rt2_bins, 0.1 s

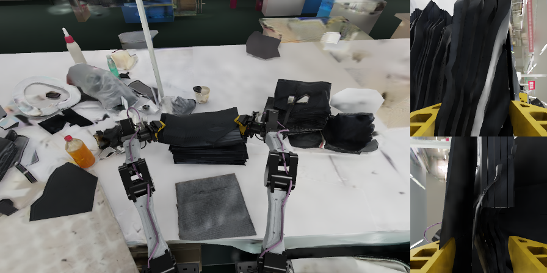R 631 -141 212, 53 81 -25, -5 -26 -97, 46. L 630 246 193, 60 -76 -25, 5 -27 96, 47. Camera -92 41 970, 65 -1 -76, -3 -100 -1

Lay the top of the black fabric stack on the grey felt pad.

0 128 128 128 128 128 128 237 128 128 129 128 128 128 246
